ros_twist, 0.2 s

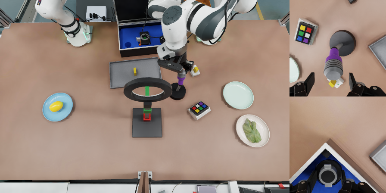R 85 161 75, 0 -2 -100, 78 -63 1, 51. L 423 210 248, 4 30 -95, -52 -81 -28, 69. Camera 820 19 943, -33 -1 -94, 0 100 -1

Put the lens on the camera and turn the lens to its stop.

right_twist: {linear: {x: 0.001, y: -0.002, z: -0.005}, angular: {x: 0.00, y: 0.00, z: 0.00}}
right_gripper: {position: 0.051}
left_twist: {linear: {x: 0.000, y: 0.000, z: 0.000}, angular: {x: 0.00, y: 0.00, z: 0.00}}
left_gripper: {position: 0.070}
